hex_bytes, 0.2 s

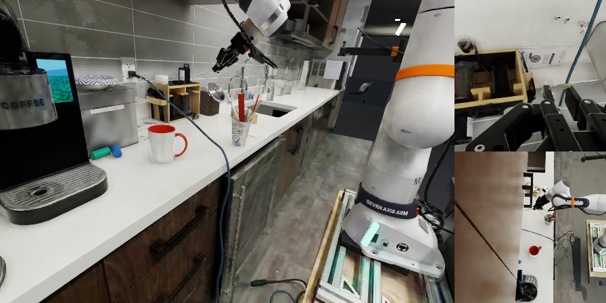R -38 56 985, -63 75 18, -44 -16 -88, 20. Camera 554, 4 40 92, 100 -9 0

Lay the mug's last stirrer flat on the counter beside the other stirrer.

8EF6FC8657947A273EFFD
